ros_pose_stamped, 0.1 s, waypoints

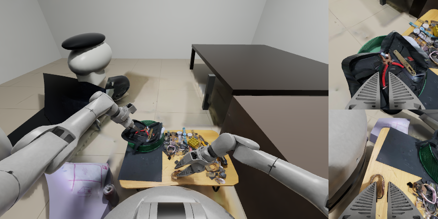R 432 -54 38, 8 57 -82, 93 25 26, 28. L 690 205 100, 35 -33 -87, -69 -73 0, 22. Base. Camera 39 26 738, 81 0 -58, 0 -100 1
right_pose: {position: {x: 0.4319, y: -0.0542, z: 0.0381}, orientation: {x: -0.552, y: -0.777, z: -0.269, w: 0.139}}
right_gripper: {position: 0.0280}
left_pose: {position: {x: 0.6900, y: 0.2045, z: 0.1001}, orientation: {x: 0.899, y: -0.359, z: 0.234, w: 0.093}}
left_gripper: {position: 0.0218}
base: {forward: 0.0000, left: 0.0000, turn_left: 0.000}

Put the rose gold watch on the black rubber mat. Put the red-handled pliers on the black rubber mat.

right_pose: {position: {x: 0.4339, y: -0.0533, z: 0.0302}, orientation: {x: -0.555, y: -0.776, z: -0.269, w: 0.134}}
right_gripper: {position: 0.0292}
left_pose: {position: {x: 0.6899, y: 0.2045, z: 0.0948}, orientation: {x: 0.898, y: -0.364, z: 0.231, w: 0.091}}
left_gripper: {position: 0.0238}
base: {forward: -0.0006, left: -0.0004, turn_left: 0.000}
